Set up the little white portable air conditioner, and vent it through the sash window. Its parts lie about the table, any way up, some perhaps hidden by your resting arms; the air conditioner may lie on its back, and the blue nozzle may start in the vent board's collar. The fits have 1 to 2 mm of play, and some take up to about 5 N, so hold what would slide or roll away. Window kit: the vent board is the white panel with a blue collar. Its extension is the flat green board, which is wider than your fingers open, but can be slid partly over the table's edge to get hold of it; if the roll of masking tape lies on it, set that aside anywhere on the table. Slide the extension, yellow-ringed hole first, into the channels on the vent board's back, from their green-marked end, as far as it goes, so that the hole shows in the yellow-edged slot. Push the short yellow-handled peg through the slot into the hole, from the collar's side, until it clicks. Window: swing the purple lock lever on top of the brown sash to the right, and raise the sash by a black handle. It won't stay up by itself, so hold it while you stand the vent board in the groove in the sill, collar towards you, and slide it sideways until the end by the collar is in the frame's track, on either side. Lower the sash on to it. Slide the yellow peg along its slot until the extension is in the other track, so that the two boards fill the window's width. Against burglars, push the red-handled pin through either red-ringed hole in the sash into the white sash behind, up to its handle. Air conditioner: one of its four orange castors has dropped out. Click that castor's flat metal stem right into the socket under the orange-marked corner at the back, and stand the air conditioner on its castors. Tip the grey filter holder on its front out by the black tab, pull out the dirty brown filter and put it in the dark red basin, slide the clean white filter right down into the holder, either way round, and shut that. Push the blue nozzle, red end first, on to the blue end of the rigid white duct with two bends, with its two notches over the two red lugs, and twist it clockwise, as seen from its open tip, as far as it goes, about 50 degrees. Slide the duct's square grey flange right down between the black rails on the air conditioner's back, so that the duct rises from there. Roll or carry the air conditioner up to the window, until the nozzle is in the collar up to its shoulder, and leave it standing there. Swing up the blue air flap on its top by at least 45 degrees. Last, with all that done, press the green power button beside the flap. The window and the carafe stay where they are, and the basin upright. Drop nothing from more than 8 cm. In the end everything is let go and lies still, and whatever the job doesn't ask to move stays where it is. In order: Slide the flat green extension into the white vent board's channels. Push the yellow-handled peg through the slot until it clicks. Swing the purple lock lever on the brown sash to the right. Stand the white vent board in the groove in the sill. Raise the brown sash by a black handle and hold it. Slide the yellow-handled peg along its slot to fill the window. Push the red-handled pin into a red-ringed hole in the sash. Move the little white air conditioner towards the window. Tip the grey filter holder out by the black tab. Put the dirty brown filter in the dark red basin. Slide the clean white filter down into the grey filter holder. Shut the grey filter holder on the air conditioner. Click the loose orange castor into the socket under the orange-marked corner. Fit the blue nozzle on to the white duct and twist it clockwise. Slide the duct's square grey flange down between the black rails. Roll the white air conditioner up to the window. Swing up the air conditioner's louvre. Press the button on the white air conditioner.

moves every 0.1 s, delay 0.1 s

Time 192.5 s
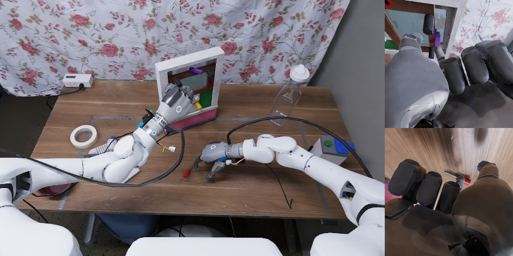C554 R516731360482596479571498430035e610646296 L492659404486524596566429527030e392631306

R521492489509500493500
R514492489510500492500
R515494490514500489500
R506493487515500488500
R498494488514500488500
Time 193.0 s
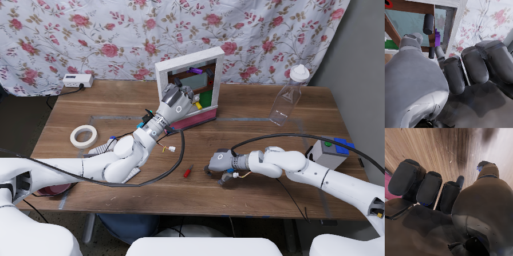C554 R528731355503600500570498429035e619640285 L492659404486524596566429527030e392631306

R490495488513499488500
R488496489513499488500
R479497492514499488500
R471498492513499489500
R461499494511499491500
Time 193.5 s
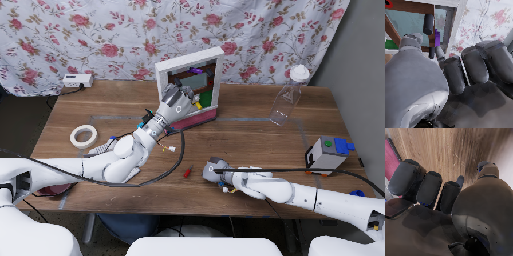C554 R526731353529592526570498429035e618645283 L492659404486524596566429527030e392631306

R456499498510499491500e464543516
R461499500508499493500e466537513
R462500501507499494500
R464500505509500492500
R461501503508499493500
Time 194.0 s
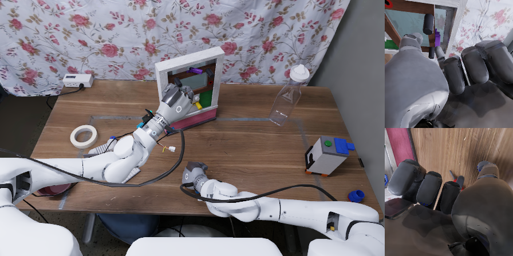C554 R510730353544579542570499429035e603662290 L492659404486524596566429527030e392631306

R472502500504499496500
R479501502503499497500
R482499505505500496500
R481499504505500496500
R483500503503499497500
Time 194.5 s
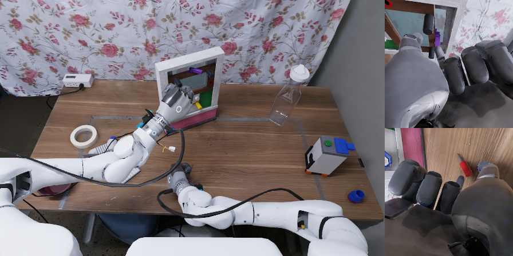C554 R498731354551571550570500429035e588670294 L492659404486524596566429527030e392631306

R487500503502499498500
R490499504502500498500e487508497
R491498504502500498500e487509496
R491499503502500499500
R491498504502500499500
